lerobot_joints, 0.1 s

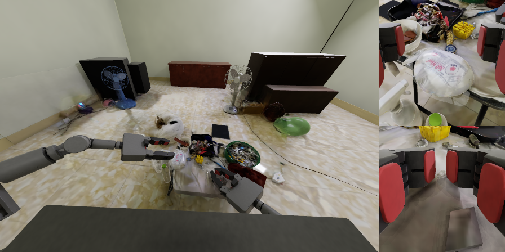R joints 73 -85 -79 -89 83 46 -93, 533 -167 27, 74 55 -38, 60 -80 0, 26. L joints -115 -39 137 -110 -85 35 39, 615 155 173, 37 -79 -50, -92 -40 -4, 106. Torso joints 79. Base. Camera 133 3 760, 79 2 -62, 3 -100 1
{"right_j1.pos": 72.6, "right_j2.pos": -85.4, "right_j3.pos": -79.2, "right_j4.pos": -88.9, "right_j5.pos": 83.0, "right_j6.pos": 45.5, "right_j7.pos": -92.9, "right_grip.pos": 25, "left_j1.pos": -114.8, "left_j2.pos": -38.5, "left_j3.pos": 136.7, "left_j4.pos": -109.9, "left_j5.pos": -85.0, "left_j6.pos": 34.8, "left_j7.pos": 38.6, "left_grip.pos": 100, "t1.pos": 78.5, "forward.pos": 0.0, "left.pos": 0.0, "turn_left.pos": 0.0}

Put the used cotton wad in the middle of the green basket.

{"right_j1.pos": 72.2, "right_j2.pos": -86.5, "right_j3.pos": -79.3, "right_j4.pos": -88.1, "right_j5.pos": 83.9, "right_j6.pos": 44.1, "right_j7.pos": -94.9, "right_grip.pos": 44, "left_j1.pos": -114.8, "left_j2.pos": -38.5, "left_j3.pos": 136.7, "left_j4.pos": -109.9, "left_j5.pos": -85.0, "left_j6.pos": 34.8, "left_j7.pos": 38.6, "left_grip.pos": 100, "t1.pos": 78.5, "forward.pos": 0.0, "left.pos": 0.0, "turn_left.pos": 0.0}
